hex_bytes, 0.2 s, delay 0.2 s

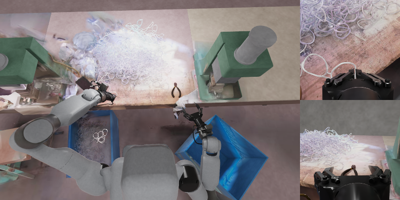R 260 1010 346, -32 25 91, 95 2 32, 88. L -253 1076 435, 27 88 39, 82 0 -57, 3. Camera 1154, 0 94 35, 100 0 0

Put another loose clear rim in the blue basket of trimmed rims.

8008008008008008000007FA804803800800800FFF
